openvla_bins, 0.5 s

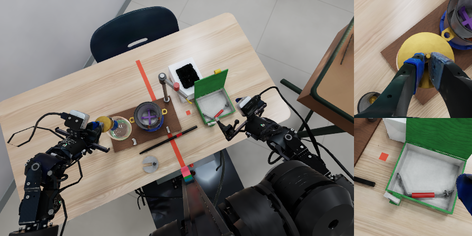R 173 -25 598, -52 -45 72, 74 -65 13, 92. L -247 23 564, 27 -48 83, 93 35 -10, 7. Camera 770, 0 -20 -98

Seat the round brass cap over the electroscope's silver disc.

128 128 128 128 128 128 255 127 128 141 128 128 128 0
